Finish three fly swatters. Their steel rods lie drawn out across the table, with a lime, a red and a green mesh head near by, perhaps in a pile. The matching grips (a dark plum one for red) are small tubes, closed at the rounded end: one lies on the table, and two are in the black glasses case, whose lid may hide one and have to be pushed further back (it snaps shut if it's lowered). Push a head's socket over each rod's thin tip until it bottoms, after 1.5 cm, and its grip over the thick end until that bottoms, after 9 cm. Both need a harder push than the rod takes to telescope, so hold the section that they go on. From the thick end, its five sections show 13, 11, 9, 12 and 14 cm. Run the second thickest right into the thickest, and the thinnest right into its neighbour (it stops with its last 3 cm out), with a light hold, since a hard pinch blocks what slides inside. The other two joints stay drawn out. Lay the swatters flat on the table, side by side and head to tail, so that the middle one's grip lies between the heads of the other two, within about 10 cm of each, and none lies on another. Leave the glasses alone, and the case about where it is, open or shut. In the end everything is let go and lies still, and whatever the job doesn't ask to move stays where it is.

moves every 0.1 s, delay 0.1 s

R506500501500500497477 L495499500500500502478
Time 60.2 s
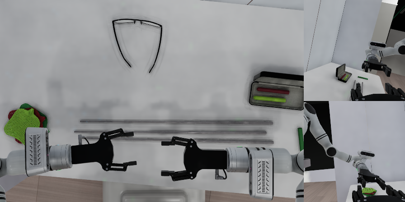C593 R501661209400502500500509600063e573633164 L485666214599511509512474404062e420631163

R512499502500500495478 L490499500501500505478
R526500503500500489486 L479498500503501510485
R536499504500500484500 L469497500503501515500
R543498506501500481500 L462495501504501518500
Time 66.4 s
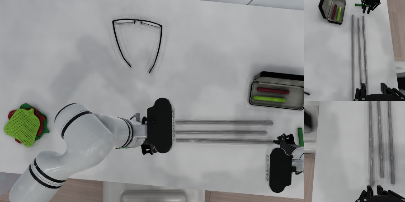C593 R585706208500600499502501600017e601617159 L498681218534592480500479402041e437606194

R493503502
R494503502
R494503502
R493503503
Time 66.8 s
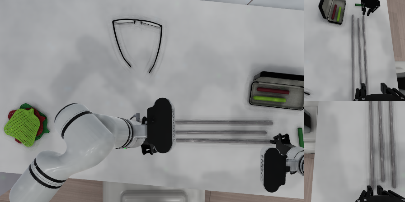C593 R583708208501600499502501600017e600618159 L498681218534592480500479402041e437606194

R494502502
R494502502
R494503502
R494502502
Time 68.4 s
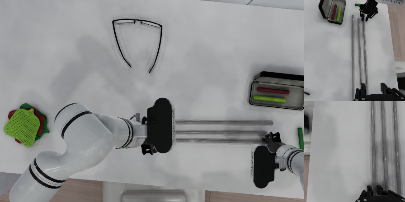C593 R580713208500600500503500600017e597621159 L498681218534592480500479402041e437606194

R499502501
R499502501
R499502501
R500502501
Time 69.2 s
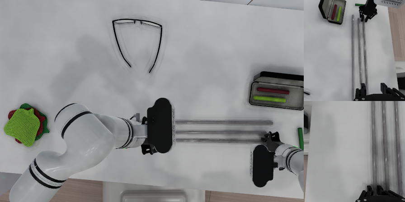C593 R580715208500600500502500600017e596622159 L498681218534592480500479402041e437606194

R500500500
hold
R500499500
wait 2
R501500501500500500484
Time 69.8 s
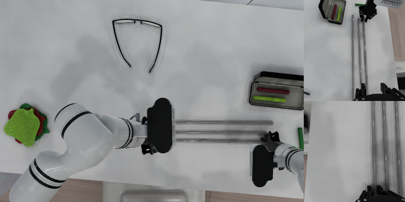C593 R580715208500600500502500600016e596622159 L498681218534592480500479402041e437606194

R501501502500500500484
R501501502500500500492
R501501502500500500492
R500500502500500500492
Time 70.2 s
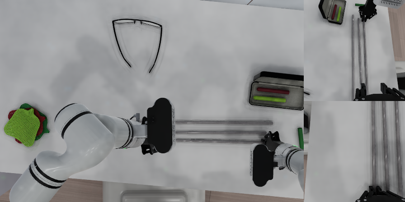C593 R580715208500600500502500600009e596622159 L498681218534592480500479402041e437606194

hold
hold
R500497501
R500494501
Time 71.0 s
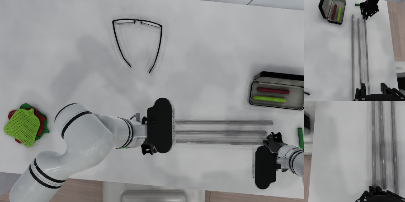C593 R579709209501600500502500600009e597620160 L498681218534592480500479402041e437606194

R469481507506500500492
R462484509508500499492
R450486510509498500492
R449486510509498499492
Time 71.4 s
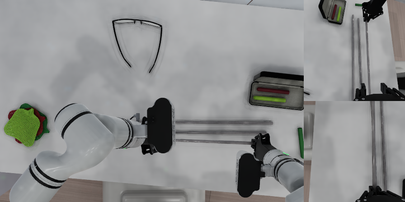C593 R566702211501600510503490599009e595622160 L498681218534592480500479402041e437606194

R448486511509498500492
R448487511509498500492
R448487511510499500492
R446486511510498500492
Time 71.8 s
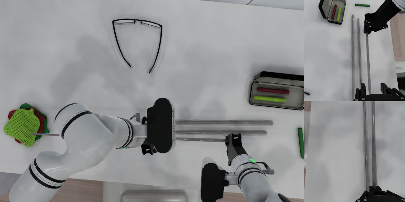C593 R546697214501597522502478597009e585627165 L498681218534592480500479402041e437606194

R452487510509498500492 L501503500
R458488509508498500492 L502506499
R471491506505499500492 L503512497
R480494504503499500492 L505517496
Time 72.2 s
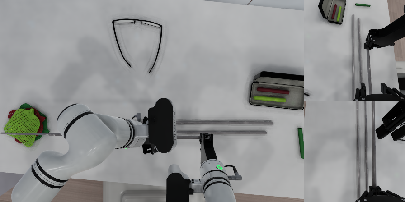C593 R528692217501594533501467594009e574630170 L499683218534592481500479402041e438607193

R493497502e500491513 L506519495
R496499501e506489513 L506519495
R501498503 L504514496
L503510497
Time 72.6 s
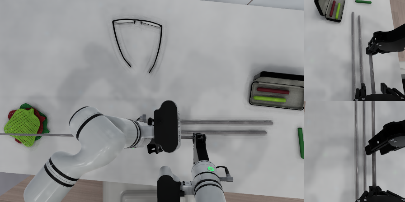C593 R525691217501594535501465594009e572628173 L502690217534592480500479402041e440609192

L502504499
Re503496504 L500502499
Re503496504
hold
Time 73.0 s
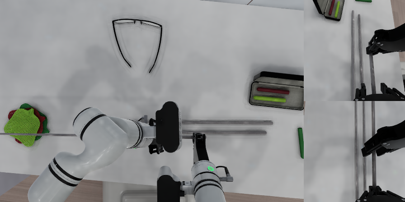C593 R525691217501594535501465594009e572627174 L502692216534592480500479402041e441610192

hold
hold
L499499500499501499460
L499499501499502499460
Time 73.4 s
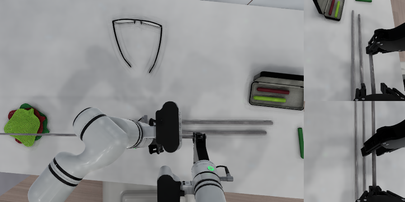C593 R525691217501594535500465594009e572627175 L502692216534592480499479402034e441610192

L500498501500500500473
L500498501500500500492
L500499500500501499492
L500499500500500499492
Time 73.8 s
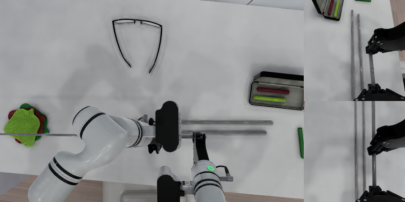C593 R524691217501594535500465594009e572627175 L502692216534592480499479402009e442610192

hold
hold
hold
hold
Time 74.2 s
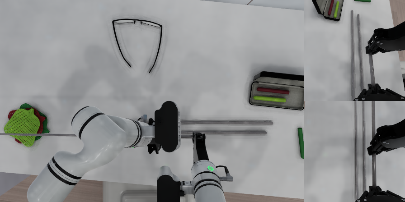C593 R524691217501594535500465594009e572627175 L502692216534592480499479402009e441610192

hold
hold
R501501500500500500514
R501501500500500500508
R501500500500501500506
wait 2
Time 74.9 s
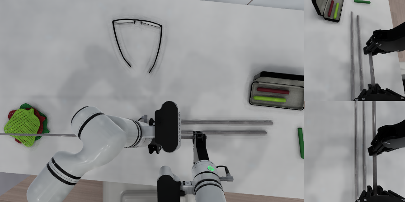C593 R525691217501594535500465594017e573627175 L502691216535592480498479402009e441610192

hold
R502497499
R505494498
R513491497499496499500
R519490497499492497500
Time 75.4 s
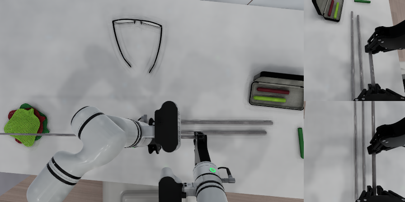C593 R526689217500594535499465594017e574626175 L502691216535592480498479402009e441610192

R523495501498482492500
R523501505496474489500
R523504509496469489500
R522505510496466488500
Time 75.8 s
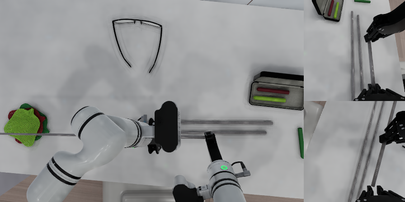C593 R534688218500595532467470590017e582620177 L502691216534592480498479402009e441610192

R523505510496466488500
R522505511496466489500
R523505511496466490500
R522505511496466490500
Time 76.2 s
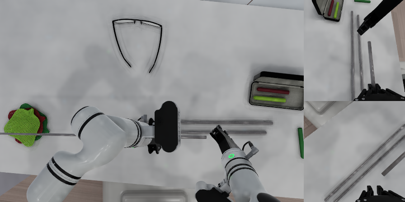C593 R542691222501596527422484561017e590609180 L502691216534592480498479402009e441610192

R522505511496466491500
R521505511496466491500
R522505511496466491500
R520505510495465492500
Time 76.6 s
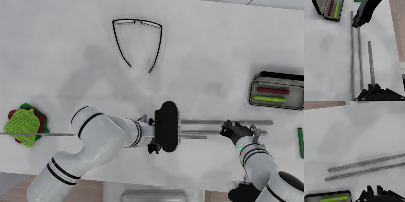C593 R550694226502597522401499513017e594601182 L502691216534592480498479402009e441610192

R520505511495465493500
R520504511496466494500e501493502
R520505510496466494500e500496501
R520506509495466494500
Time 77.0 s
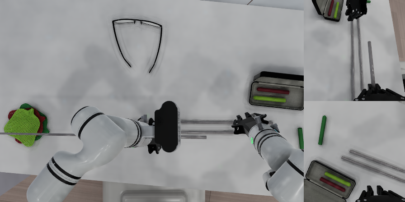C593 R558696230503598517409510459017e594596184 L502691216534592480498479402009e441610192

R520505509495466495500
R518505510495466495500
R519506510495466495500
R516506510495465497500
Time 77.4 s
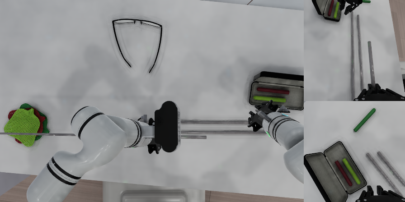C593 R568699235504599512444512418017e593595185 L502691216534592480498479402009e441610192

R515507509496468498500
R514508509496472498500
R508512509497482499500
R502514509498491500500
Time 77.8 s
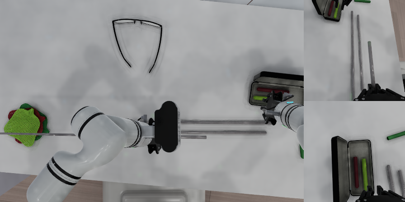C593 R575702239505600508486508401017e589597188 L502691216534592480498479402009e441610192

R497512506499496501500
R496507505
R497503503
R497501502
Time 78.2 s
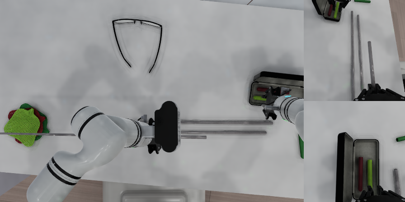C593 R576706241504600506491507401017e584600190 L502691216534592480498479402009e441610192

R497500501
R498500501
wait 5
R500502500
R500503501
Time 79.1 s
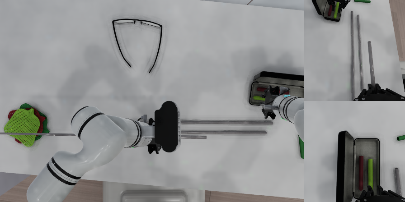C593 R575706241504600507492507401017e583601190 L502691216534592480498479402009e441610192

R500505501
R500507501500501500500
R499507501
R499506501
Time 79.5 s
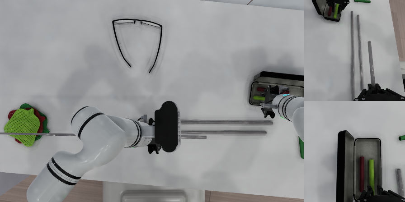C593 R576709242504600507491507401017e581602190 L502691216534592480498479402009e441610192

R499506501
R499505500
R499505500
R499506501
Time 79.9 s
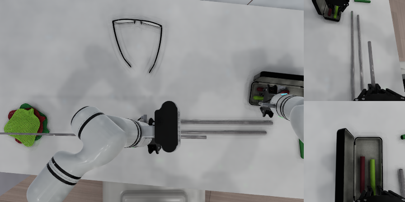C593 R575711242504600507491507401017e579604190 L502691216534592480498479402009e441610192

R500506500
R498505500
R500503500
R499502500
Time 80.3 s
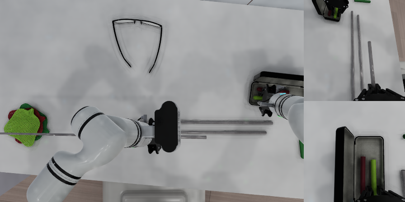C593 R576713242504600506491507401017e577605191 L502691216534592480498479402009e441610192

R500502500
R500502500
R500502500
R499502500
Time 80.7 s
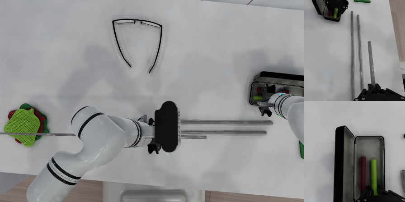C593 R576714242504600507491507401017e576606191 L502691216534592480498479402009e441610192

R500500500
hold
hold
hold
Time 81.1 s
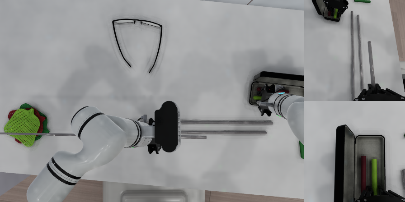C593 R575714243504600507491507401017e576606191 L502691216534592480498479402009e441610192

hold
R502501499500500500484
R502502498500500500484
R501502499500500500489
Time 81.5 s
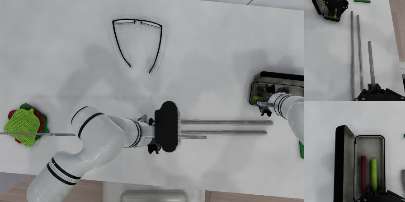C593 R575714242504600507491507401012e576606191 L502691216534592480498479402009e441610192

R501501499500500500489
R501501499500500499489
hold
hold
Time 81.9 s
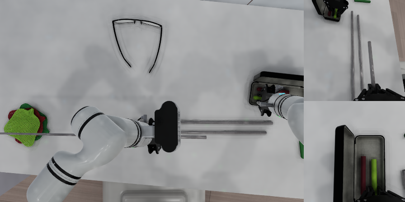C593 R575714242504600507491507401012e576606190 L502691216534592480498479402009e441610192

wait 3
R501497499
R501493499
R501485498500502500490
R502479498500504500490
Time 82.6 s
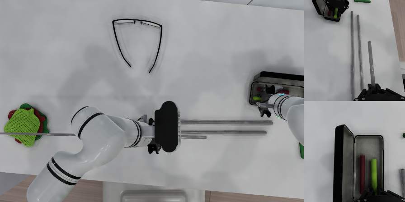C593 R575712242504600507490507401012e579604190 L502691216534592480498479402009e441610192

R502480497501511501490
R500484495503519501490
R499490492503525502490
R500492492504528502490
